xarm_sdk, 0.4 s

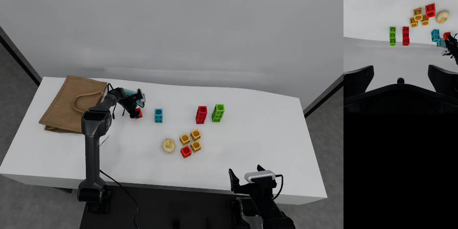R 105 -263 342, 85 19 -49, -21 98 1, 100. L 496 232 50, 17 -31 -94, 90 43 2, 69. Camera -121 2 1101, 50 2 -86, 7 -100 2
right.set_servo_cartesian([104.9, -263.5, 342.4, 178.7, 60.3, -169.1])
right.set_gripper_position(850)
left.set_servo_cartesian([495.7, 232.4, 50.0, 178.5, 20.6, 114.8])
left.set_gripper_position(586)

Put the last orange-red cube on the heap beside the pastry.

right.set_servo_cartesian([105.0, -263.6, 342.4, 178.8, 60.3, -169.0])
left.set_servo_cartesian([497.7, 232.5, 35.1, 179.2, 20.3, 114.8])
left.set_gripper_position(593)
